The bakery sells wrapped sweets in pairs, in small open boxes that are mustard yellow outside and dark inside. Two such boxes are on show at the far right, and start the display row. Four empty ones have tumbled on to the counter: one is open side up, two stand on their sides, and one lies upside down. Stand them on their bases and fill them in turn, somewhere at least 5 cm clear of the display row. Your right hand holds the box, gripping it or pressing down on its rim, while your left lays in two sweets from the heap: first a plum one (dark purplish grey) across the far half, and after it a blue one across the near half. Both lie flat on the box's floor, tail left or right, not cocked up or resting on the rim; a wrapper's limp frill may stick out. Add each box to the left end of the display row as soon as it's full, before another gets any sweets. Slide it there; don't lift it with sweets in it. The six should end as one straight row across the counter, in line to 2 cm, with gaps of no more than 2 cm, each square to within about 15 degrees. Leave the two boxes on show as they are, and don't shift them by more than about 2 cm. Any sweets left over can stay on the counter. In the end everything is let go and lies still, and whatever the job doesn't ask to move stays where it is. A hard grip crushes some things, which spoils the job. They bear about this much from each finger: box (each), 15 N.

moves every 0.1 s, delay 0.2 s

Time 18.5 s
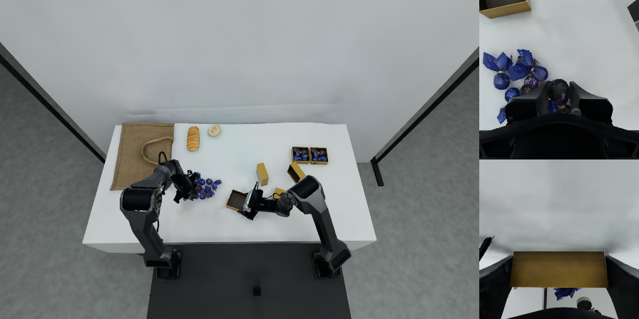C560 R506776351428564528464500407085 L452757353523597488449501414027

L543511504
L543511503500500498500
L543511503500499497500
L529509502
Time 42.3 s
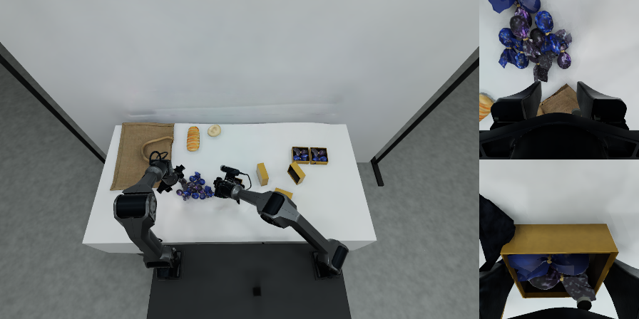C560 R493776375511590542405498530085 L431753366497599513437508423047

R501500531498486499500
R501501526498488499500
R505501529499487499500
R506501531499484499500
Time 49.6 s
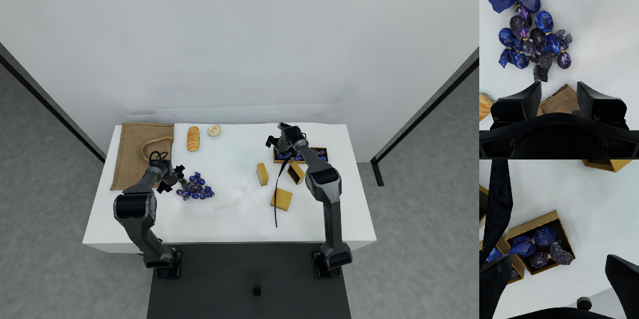C560 R551754410494597524409485540098 L431753366497599513437508423047

R484502479487519511500
R484501479487519511500
R484500480487518511500
R484499480487518511500
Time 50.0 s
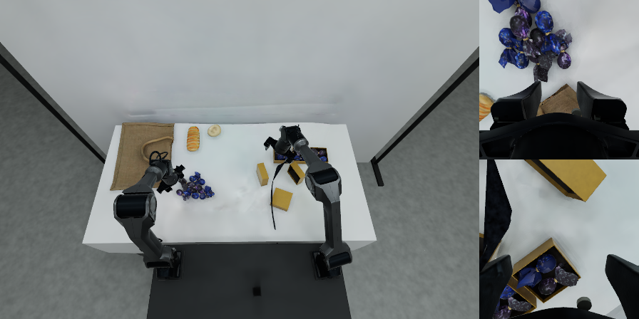C560 R546754403487598512422482560098 L431753366497599513437508423047

R485499479487519511500
R485499478487519511500
R486501477487519511500
R492503482490513507500
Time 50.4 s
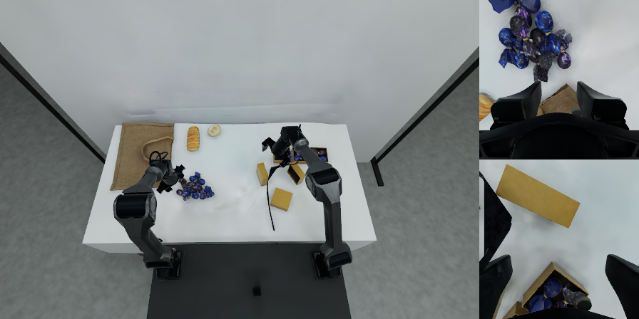C560 R541753399477597505436481575098 L431753366497599513437508423047

R494503485490512507500
R495502487491512506500
R495502486491512506500
R497502489493509504500
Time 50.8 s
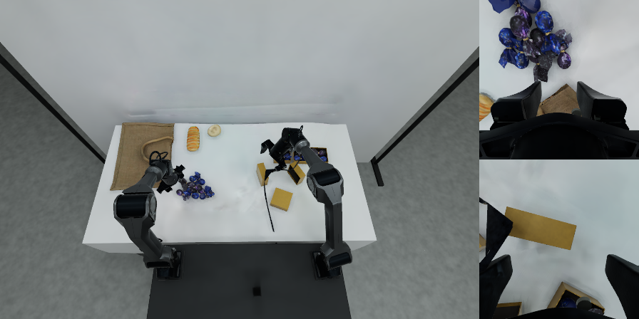C560 R536752393467594499453485587098 L431753366497599513437508423047

R498503490493508504500
R498503491494508504500
R498503490493509504500
R497502490493509504500
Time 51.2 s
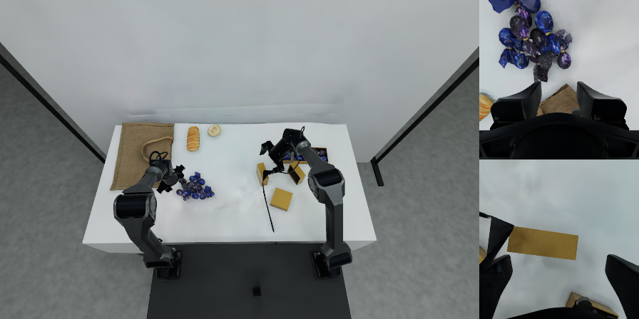C560 R534751390462592496462489592098 L431753366497599513437508423047

R497502491493509504500
R499503494495506502500
R501504496497504501500
R503504497498503500500
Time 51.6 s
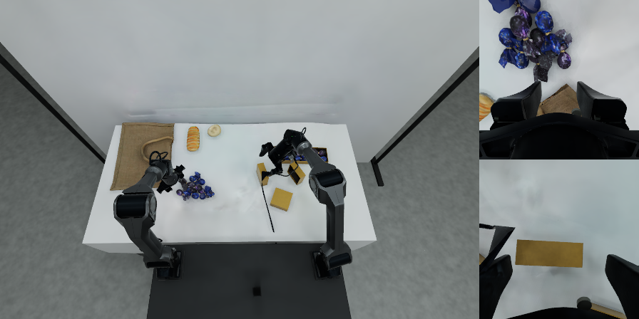C560 R532750388458590494470493595098 L431753366497599513437508423047

R503505498
R503505498
R503505498
R503504498
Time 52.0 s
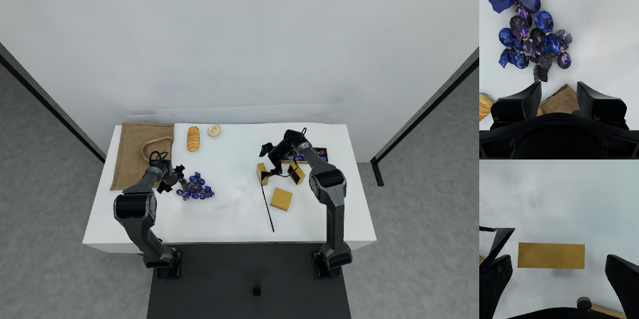C560 R532750387457590493471494596098 L431753366497599513437508423047

R502502499
hold
hold
hold
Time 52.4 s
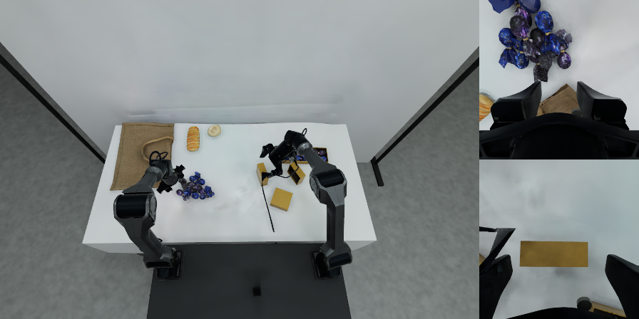C560 R533751387457590493473495596098 L431753366497599513437508423047

R499509499498500499500
R498517498496500498500
R496528498496500498500
R495534498496500498500
R495527500
R494521499
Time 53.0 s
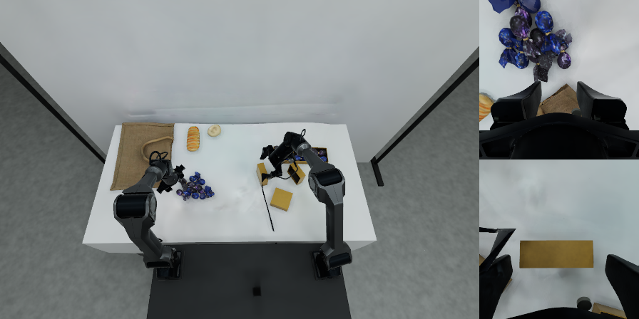C560 R533756386458590490474499597098 L431753366497599513437508423047

R494518498
R495514497
R496511497
R496508496499498500485
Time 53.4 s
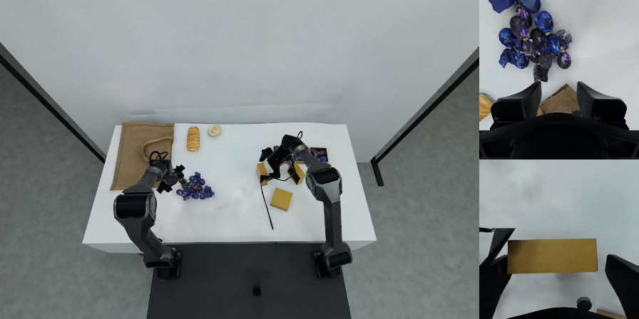C560 R532762387459591491476499597098 L431753366497599513437508423047

R497506496499497500485
R497506496499497500492
R497506496
R497506497
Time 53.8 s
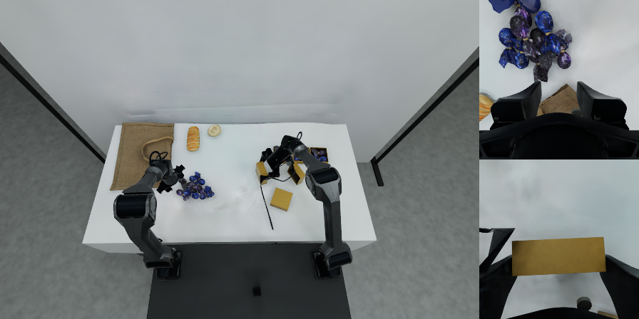C560 R532763387459591491476499597085 L431753366497599513437508423047

R497506497
R497498497
R498490497
R498485496
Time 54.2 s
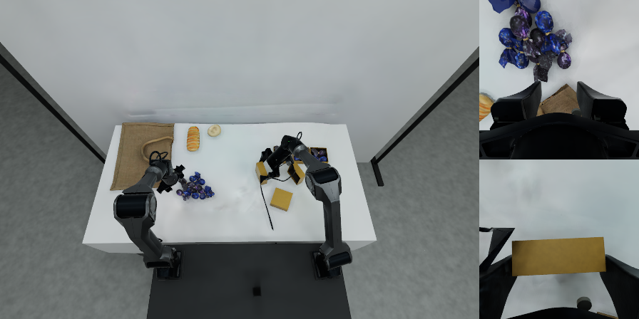C560 R532763387459591491475498597085 L431753366497599513437508423047

R500481498
R502482502
R503483504
R503486505503501499500
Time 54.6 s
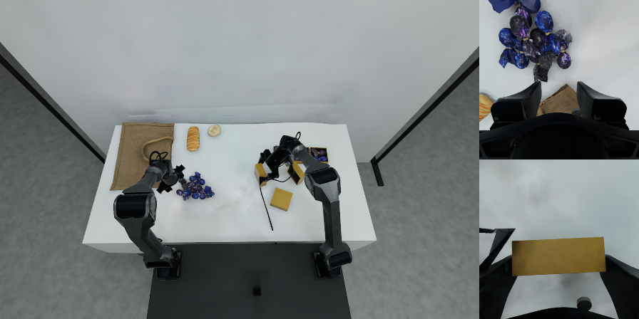C560 R530762385459590487473502596085 L431753366497599513437508423047

R503488505
R503488504
R503489504
R502491504
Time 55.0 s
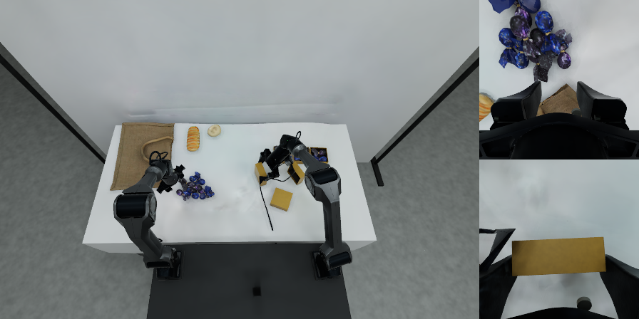C560 R530760385459590487473501596085 L431753366497599513437508423047

R502495502
R501497501
hold
hold
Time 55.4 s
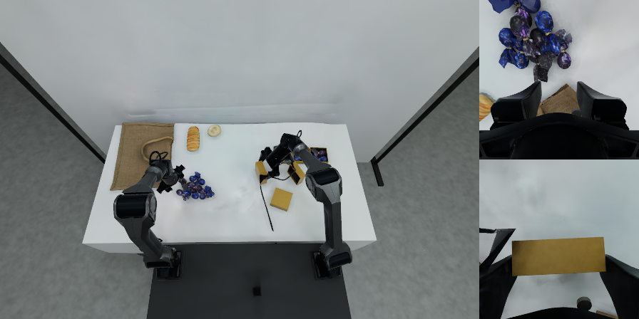C560 R531758386459591489474499596085 L431753366497599513437508423047

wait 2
R499499500503498499500
R498498500506496498500
R496497499511491496500
R494498497515488494500
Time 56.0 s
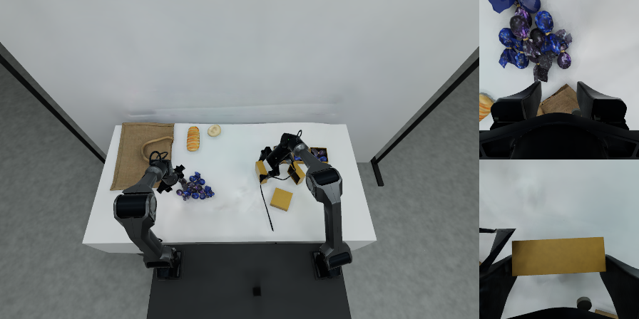C560 R531758386459591490474499596085 L431753366497599513437508423047

R493498497518485493500
R492498498519484492500
R493498498519484492500
R493497499519484493500
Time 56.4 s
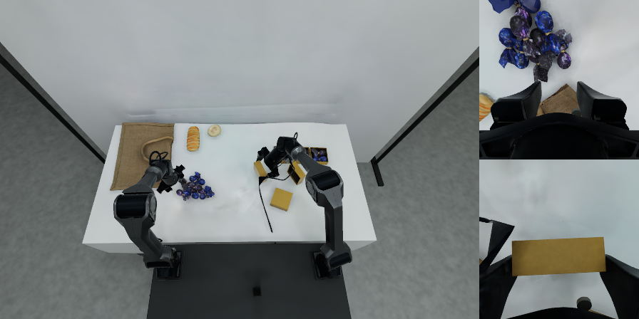C560 R529755385466594500461486591085 L431753366497599513437508423047

R493497499519483493500
R493497499519483493500
R493499499519482493500
R492499498518482493500
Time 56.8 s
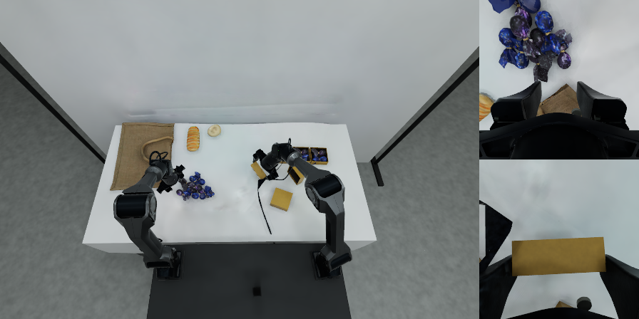C560 R526753384471595513444472578085 L431753366497599513437508423047

R492500499518481493500
R492500499518481493500
R491501499518481493500
R491501499518481493500
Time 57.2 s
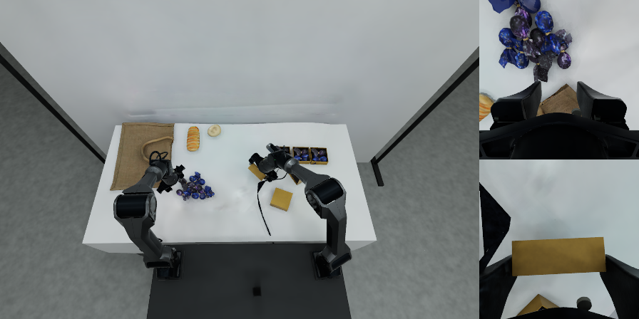C560 R524752383474593524430464562085 L431753366497599513437508423047

R491501498517480494500
R490501498517479494500
R490501498517479494500
R489501498517479494500
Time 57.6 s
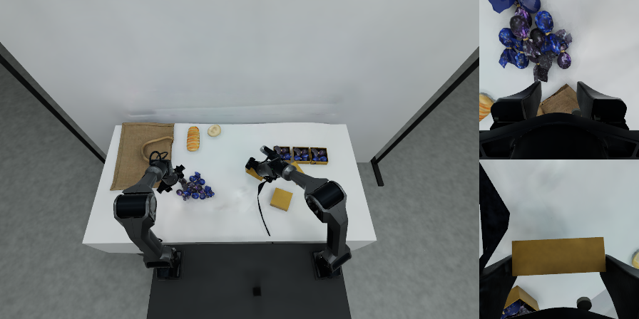C560 R522752382474590536417460539085 L431753366497599513437508423047

R489501498517479494500
R488501498517479495500
R488502497517479495500
R488502496517479495500
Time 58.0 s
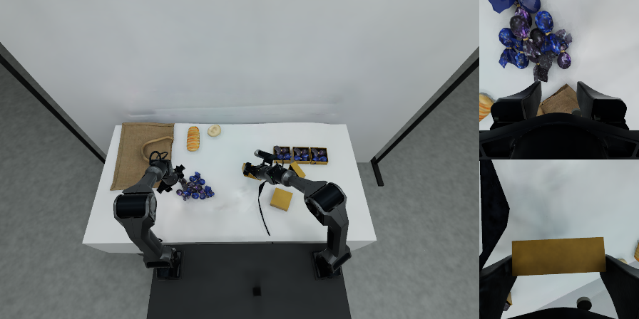C560 R519753381470584545408462510085 L431753366497599513437508423047

R487503496517478496500
R486503495517478496500
R486505495517478496500
R486507494516478496500
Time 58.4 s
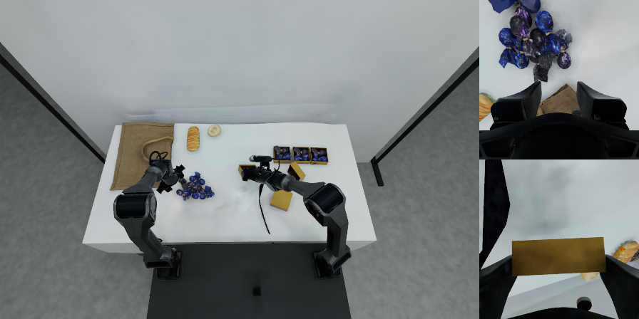C560 R516753380463577551407467483085 L431753366497599513437508423047

R486510493515478497500
R486513491514477497500
R486514491515477498500
R487514491515477498500
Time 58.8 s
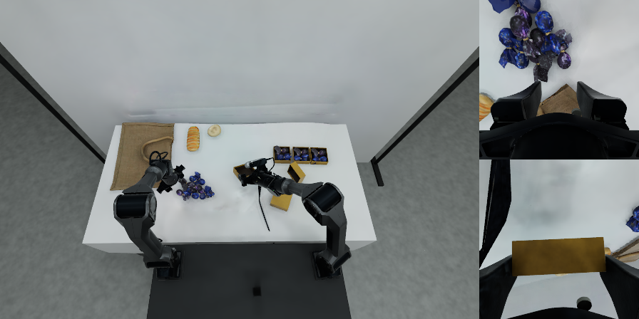C560 R511754379453569554414475457085 L431753366497599513437508423047

R488515492515478499500
R488516492514478500500
R487517491514478502500 L509502502497499498500
R487519490513478503500 L517504504494498495500
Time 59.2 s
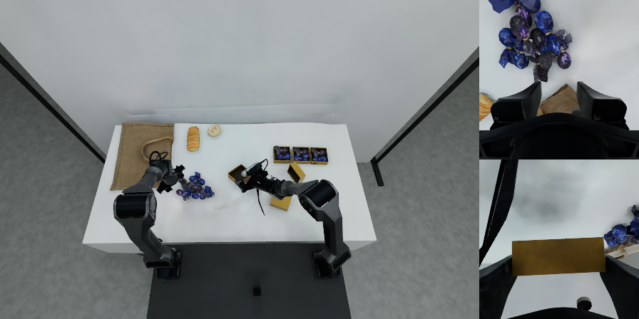C560 R507757377442563552425484436085 L431753366497599513437508423047

R488520490512480504500 L530507505490497492500
R488519490511481505500 L539509505487496490500
R489514493510485506500 L539509504487496491500
R491512495509487506500 L538508502487496492500
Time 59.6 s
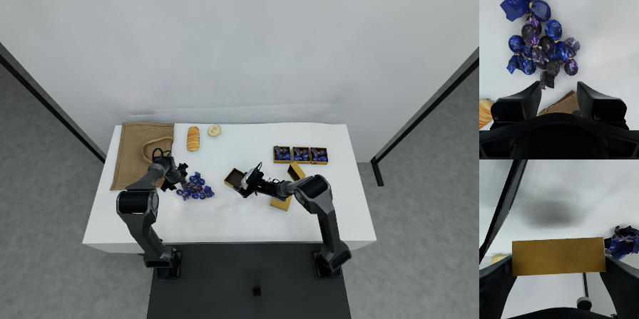C560 R503764374428554543445493417085 L437754368502600508438508422047

R493512496508490506500 L534506500488497493500
R495511496506491505500 L530505499490497493500
R496510496505493505500 L526504499491498494500
R496508496504494504500 L521504499492498495500
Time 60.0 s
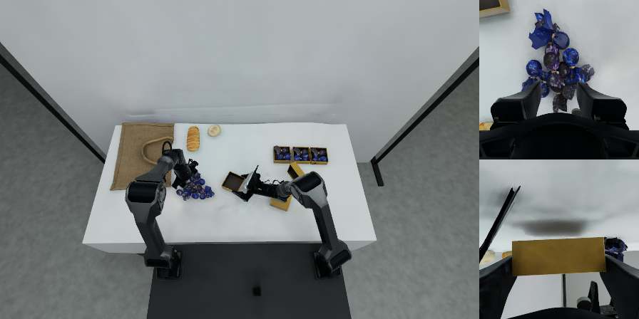C560 R500768372421548537456497410085 L447756369510599497441504419047

R497505497504496504500 L516503499494499497500
R498506498503497503500 L509502499496499498500
R499507499502498503500 L505502499497499499500
R500509500501499503500 L503502500
